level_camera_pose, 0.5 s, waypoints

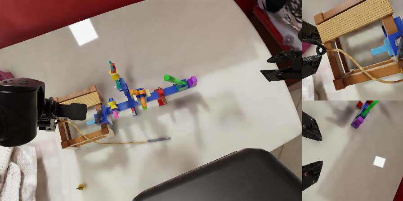R 386 701 292, -40 87 29, 59 0 81, 43. L -343 782 122, -20 98 1, -2 0 -100, 20. Camera 942, 0 97 24, 100 0 0
R597675323460587529559500581043 L414695281480598501498500400020

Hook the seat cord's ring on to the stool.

R597675323460587529559500581044 L415697281481598501497500400000
